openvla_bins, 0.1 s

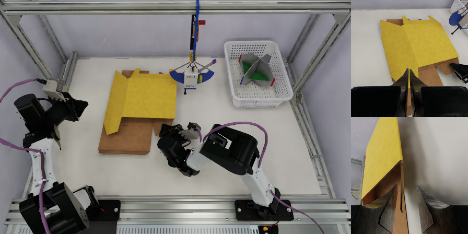R -36 45 1034, -5 -71 71, 60 54 58, 31. L -324 -51 875, 41 -62 67, 90 15 -40, 0. Camera 954, -1 -51 -86

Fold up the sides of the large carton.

128 127 129 129 128 128 93 128 128 128 128 128 128 1
